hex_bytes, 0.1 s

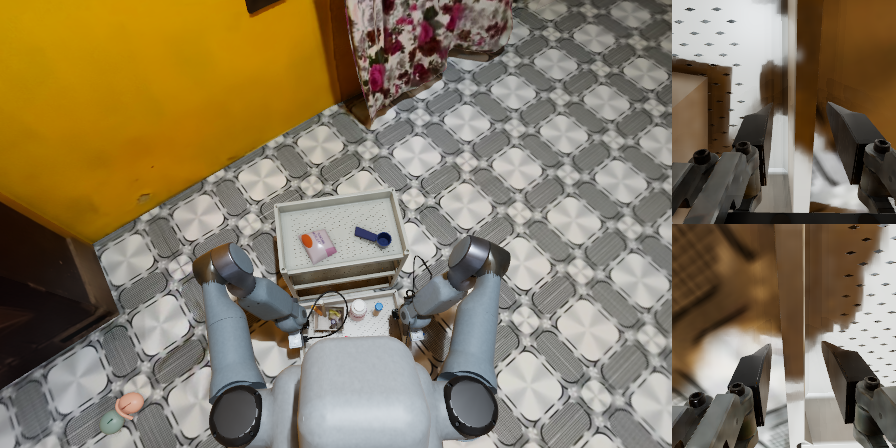R 241 1465 273, -3 98 20, -99 0 -16, 35. L -157 1465 212, 0 100 4, -99 0 -16, 35. Camera 1499, -1 91 41, 100 1 0

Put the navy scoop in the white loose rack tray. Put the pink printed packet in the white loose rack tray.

7C68066FE800800800A787EF7F76F5800800800A75
